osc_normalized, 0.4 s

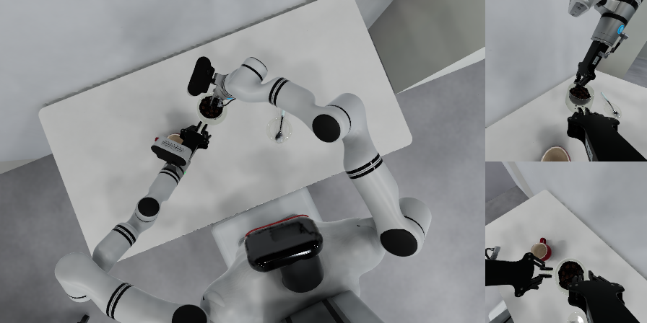R 483 -20 207, 21 22 -95, 72 -69 0, 19. L 415 56 191, 50 -61 -61, -77 -64 0, 11. Camera 229 9 1301, 4 -2 -100, -42 -91 0

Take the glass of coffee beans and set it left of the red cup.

[-0.010, -0.029, 0.235, 0.000, -0.001, -0.001, 0.39, 0.000, 0.000, 0.000, 0.000, 0.000, 0.000, 1.00]
